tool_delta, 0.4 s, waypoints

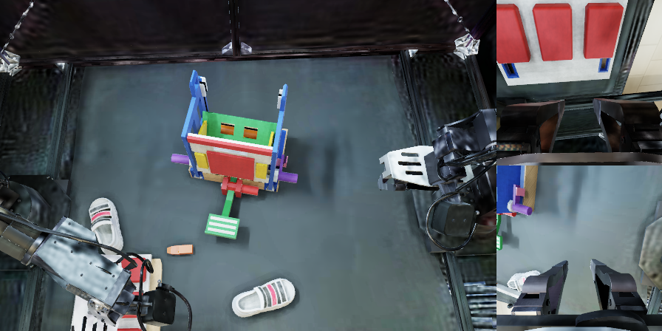R 249 654 241, -29 96 -1, 95 29 7, 29. L -281 704 25, -45 89 -13, 4 -12 -99, 28. Camera 837, -1 92 39, 100 1 0

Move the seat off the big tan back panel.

R500500500500500500501 L516499537514492496501
